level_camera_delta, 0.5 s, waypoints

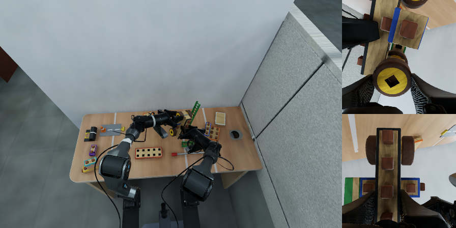R 79 855 486, -54 40 74, -84 -36 -41, 31. L 40 793 523, 84 33 42, -53 36 77, 51. Camera 1026, 0 83 56, 100 0 0

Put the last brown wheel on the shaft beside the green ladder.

R500501500500501500469 L500501500500500500523
